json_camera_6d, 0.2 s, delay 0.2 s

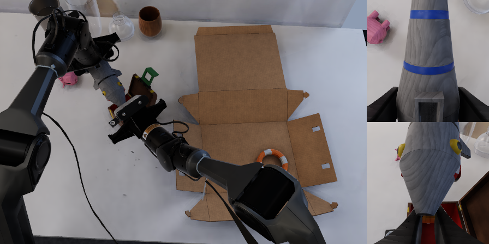R -154 -37 870, -60 -48 64, 77 -57 29, 11. L -228 -155 858, -3 9 100, 84 -53 7, 54. Camera 857, 2 -44 -90
{"right": {"position": [-0.154, -0.037, 0.870], "rotation": [-0.226, -0.669, -0.708, 0.768, -0.569, 0.293], "gripper": 0.011}, "left": {"position": [-0.228, -0.155, 0.858], "rotation": [-0.538, -0.840, 0.063, 0.842, -0.534, 0.075], "gripper": 0.054}}

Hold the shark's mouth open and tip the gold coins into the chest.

{"right": {"position": [-0.153, -0.041, 0.852], "rotation": [-0.228, -0.670, -0.706, 0.767, -0.571, 0.294], "gripper": 0.000}, "left": {"position": [-0.226, -0.163, 0.850], "rotation": [-0.524, -0.851, 0.027, 0.850, -0.521, 0.073], "gripper": 0.038}}
